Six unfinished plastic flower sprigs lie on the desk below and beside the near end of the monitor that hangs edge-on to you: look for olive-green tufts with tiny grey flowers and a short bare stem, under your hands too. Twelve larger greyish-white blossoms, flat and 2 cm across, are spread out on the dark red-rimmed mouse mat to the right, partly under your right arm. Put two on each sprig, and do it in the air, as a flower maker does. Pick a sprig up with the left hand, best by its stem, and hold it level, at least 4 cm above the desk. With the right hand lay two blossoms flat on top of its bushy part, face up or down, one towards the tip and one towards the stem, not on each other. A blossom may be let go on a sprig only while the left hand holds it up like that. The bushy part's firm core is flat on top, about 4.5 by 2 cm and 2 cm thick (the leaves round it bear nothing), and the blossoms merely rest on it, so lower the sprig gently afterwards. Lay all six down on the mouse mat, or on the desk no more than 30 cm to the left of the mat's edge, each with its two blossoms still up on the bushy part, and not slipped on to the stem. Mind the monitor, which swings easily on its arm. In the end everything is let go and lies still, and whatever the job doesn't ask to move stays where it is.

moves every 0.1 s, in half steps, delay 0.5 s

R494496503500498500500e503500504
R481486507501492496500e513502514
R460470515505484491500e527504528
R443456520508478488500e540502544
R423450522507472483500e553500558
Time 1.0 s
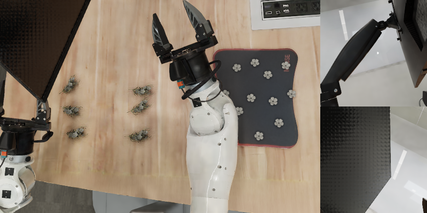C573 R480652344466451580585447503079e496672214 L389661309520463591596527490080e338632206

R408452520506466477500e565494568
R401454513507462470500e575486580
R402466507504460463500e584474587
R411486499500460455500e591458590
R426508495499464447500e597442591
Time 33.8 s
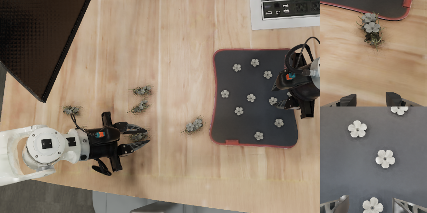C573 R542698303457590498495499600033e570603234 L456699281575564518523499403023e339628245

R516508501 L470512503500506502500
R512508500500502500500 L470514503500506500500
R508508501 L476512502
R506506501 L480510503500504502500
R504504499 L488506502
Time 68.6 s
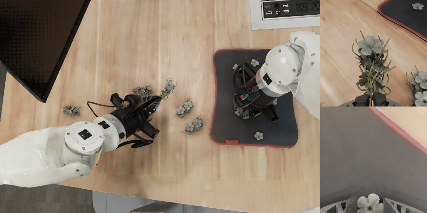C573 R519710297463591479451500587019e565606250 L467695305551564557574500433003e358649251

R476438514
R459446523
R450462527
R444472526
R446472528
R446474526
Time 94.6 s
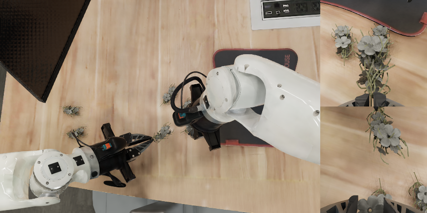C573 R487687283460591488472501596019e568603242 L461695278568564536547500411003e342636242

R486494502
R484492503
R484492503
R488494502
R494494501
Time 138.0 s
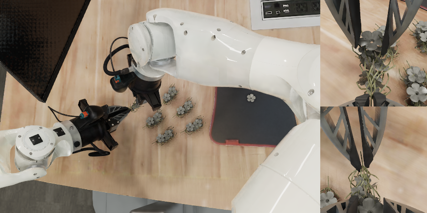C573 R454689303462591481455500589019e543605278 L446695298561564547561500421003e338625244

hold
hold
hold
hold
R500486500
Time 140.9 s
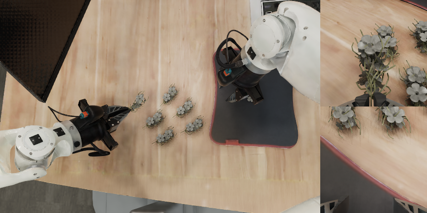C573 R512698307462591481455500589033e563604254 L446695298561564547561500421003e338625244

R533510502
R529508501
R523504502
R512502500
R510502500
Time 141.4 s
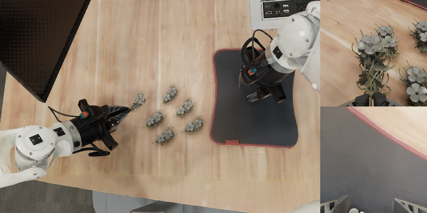C573 R524701308462591481455500589033e564605253 L446695298561564547561500421003e338625244

R512504500
R516506501
R516504501
R513504502
R506502501
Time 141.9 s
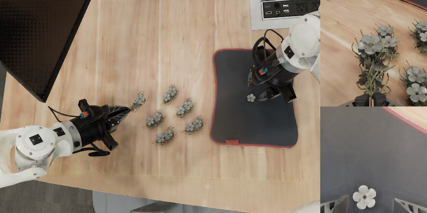C573 R529702309462591481455500589033e564605252 L446695298561564547561500421003e338625244

hold
hold
hold
R494506499
R489514496
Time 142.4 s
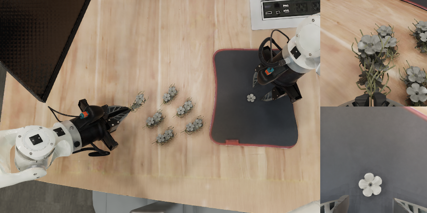C573 R532703309462591481455500589033e564606252 L446695298561564547561500421003e338625244

R482524491
R478530488
R482524489
R489514494
R493508497
R493508497
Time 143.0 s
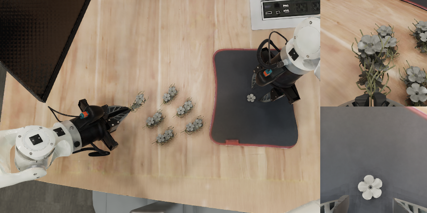C573 R531705308462591481455500590033e564606253 L446695298561564547561500421003e338625244

R496504499500500500466
R498502500500500500466
R500500500500500500480
R500500500500500500482
R500500500500500500482
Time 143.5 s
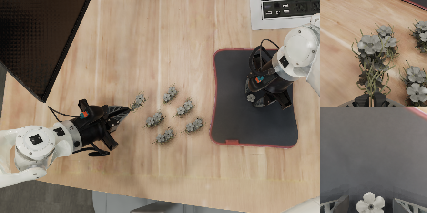C573 R528710307462591481455500589033e563607254 L446695298561564547561500421003e338625244

R500500500500500500482
R500488500
R500476500
R484454503
R468440505
R448450507
R440470504
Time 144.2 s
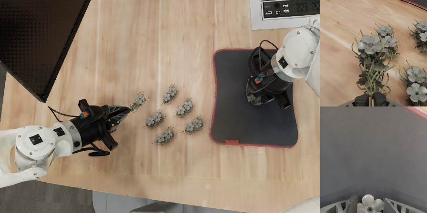C573 R527710306462591481455500589019e563607253 L446695298561564547561500421003e338625244

R433480499
R431480502
R431478502
R431478502
R432480504
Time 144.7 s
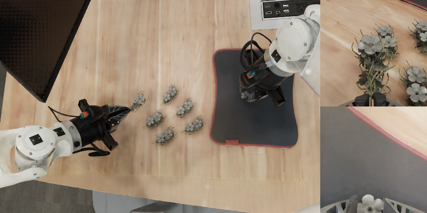C573 R521700306463591481456501590019e564605252 L446695298561564547561500421003e338625244

R432480504
R433480501
R433480501
R433480501
R433478501
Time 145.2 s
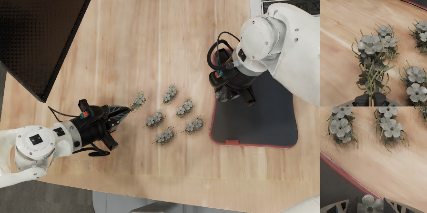C573 R504696306463591481455501590019e562604256 L446695298561564547561500421003e338625244

R433480501
R433480501
R433480501
R440480502
R460486503
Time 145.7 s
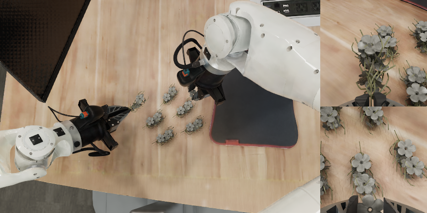C573 R488692306463591481455501590019e558603262 L446695298561564547561500421003e338625244

R468488502
R470490501
R470488501
R476490502
R478492502
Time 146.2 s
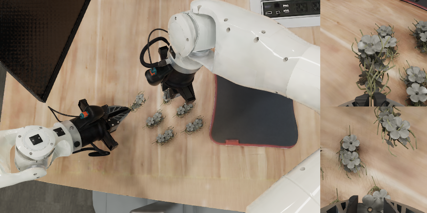C573 R472688306463591481455501589019e552603270 L446695298561564547561500421003e338625244

R486494502
R488494502
R486494502
R484492503
R484494503
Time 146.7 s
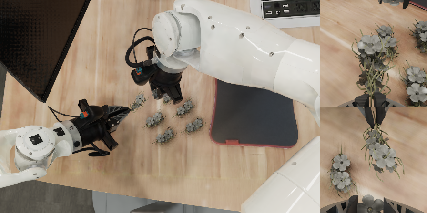C573 R466687306463591481455501589019e549603273 L446695298561564547561500421003e338625244

R490494502
R494496503
R498496502
R498496502
R498496502
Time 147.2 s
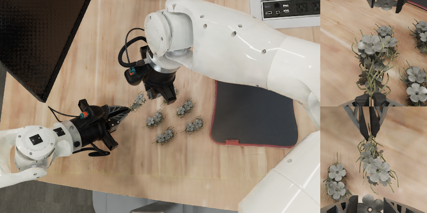C573 R463686306463591480455501589019e548603275 L446695298561564547561500421003e338625244

R498496502
hold
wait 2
R489502494
R480504489
R462506478
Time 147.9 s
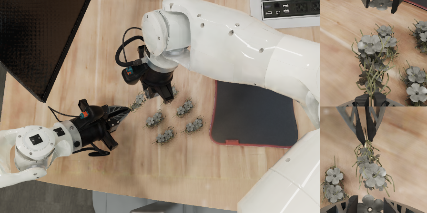C573 R462685306462591481455500589019e547603275 L446695298561564547561500421003e338625244

R452510472
R454514471
R463518476
R479518485
R492516491
R499510496
R500506498
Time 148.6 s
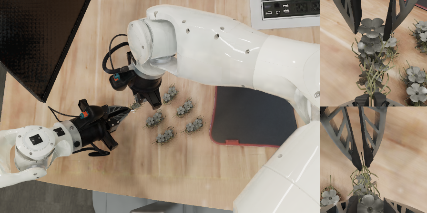C573 R454686303462591481456500590019e544604278 L446695298561564547561500421003e338625244

R500504498500498500515
R500504498500498500515
R502504498500498500513
R502504498
hold
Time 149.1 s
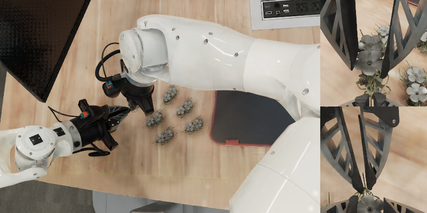C573 R450689300462591481455500590019e541606279 L446695298561564547561500421003e338625244

hold
hold
hold
hold
R500488500
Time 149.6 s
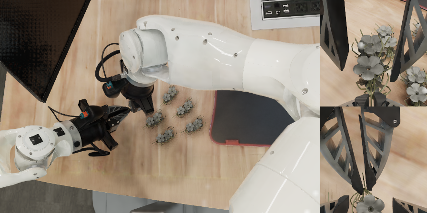C573 R450690300462591481455500589033e541606279 L446695298561564547561500421003e338625244

R500476500
R521474515
R541478525
R554488533 L500508500
R554494533 L500516500
R543498527 L498534500
R530498519 L498544498
R516498511 L497536496
R507498507 L500530498
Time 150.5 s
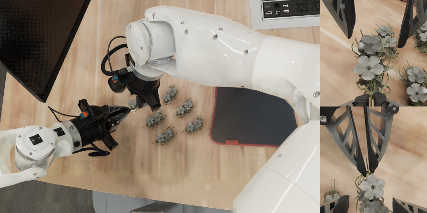C573 R456686303462590480454500589033e544604277 L446695298561564547561500421003e338625244

R501496504 L502528498
L500526498
L500522498
L500518498
L499516496
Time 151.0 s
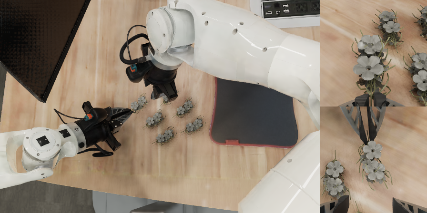C573 R464685307462590480454500589033e548603275 L446702298561564547561500421003e339628245

L500512498
L500512498
L500510498
L499510496
L502510498
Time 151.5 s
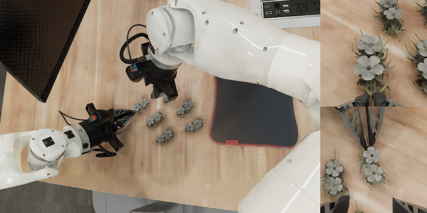C573 R464685307462591480454500589033e548603275 L446707298561564547561500421003e341630246

L502506498
hold
hold
hold
hold
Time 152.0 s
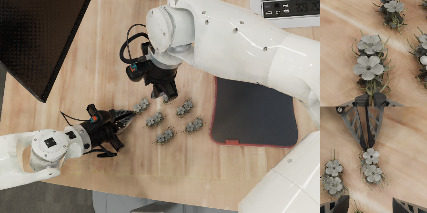C573 R464685308462591481454500589033e548603275 L446709298561564547561500421003e341630246

L500504498
hold
L500502500500500500521
L500500500500500500521
L500500500500500500515
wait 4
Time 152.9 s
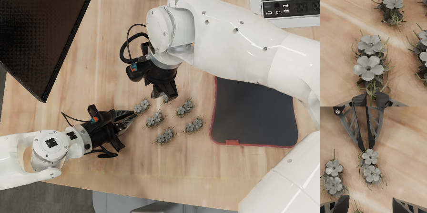C573 R464685308462591481454500589033e548603275 L446710298561564547561500421014e341631246

L495496495
L488490492
R500500500500500500540 L477476484500500500540
R500500500500500500540 L472468480500500500540
R500500500500500500532 L479472485500500500540
R500500500500500500513 L484474489500500500525
L486476490500500500512
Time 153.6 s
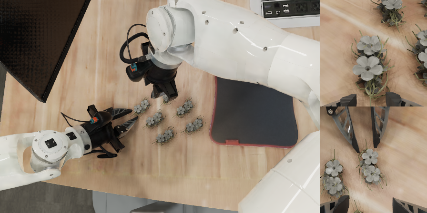C573 R464685308462591481454500589033e548603275 L445709297561564547561500421022e341630245

L486478492
L489482494
L489486496
L491488497
L494492501
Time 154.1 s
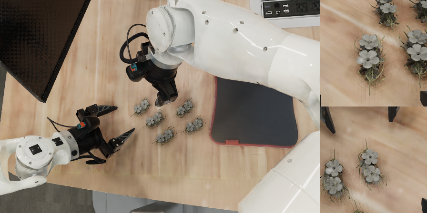C573 R464685308462591481454500589078e548603275 L441703293561564547561500421077e336624240

L496492501
L494490499
L491488497
L492490499
L496494501
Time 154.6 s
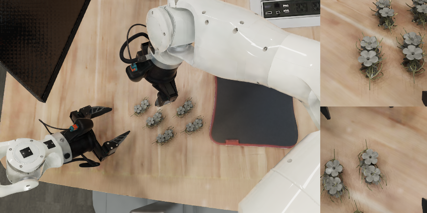C573 R464685308462591481454500589078e548603275 L438700291561564547561499421079e334621237

L498496502
L498498502
L497498505
L497498505
hold
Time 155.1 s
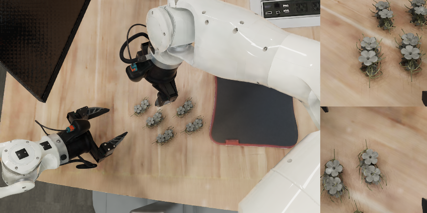C573 R464685308462591481454500589078e548603275 L437698290561564546561499421079e333619236

hold
hold
hold
hold
hold
hold
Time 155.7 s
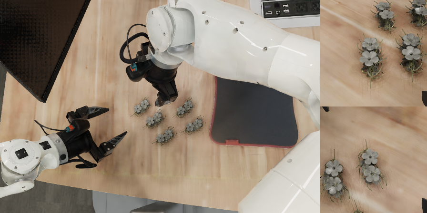C573 R464685308462591481454500589078e548603275 L437698291561564547561500421079e333619236

hold
hold
hold
hold
hold
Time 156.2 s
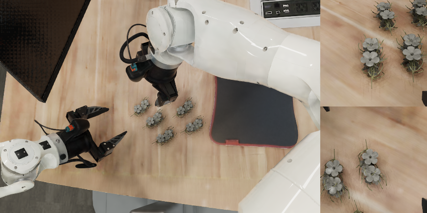C573 R464685308462591481454500589078e548603275 L437698291561564547561500421079e333619236

hold
hold
hold
hold
hold
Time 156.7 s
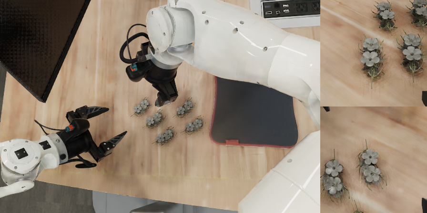C573 R464685308462591481454500589078e548603275 L437698291561564547561500421079e333619236

done
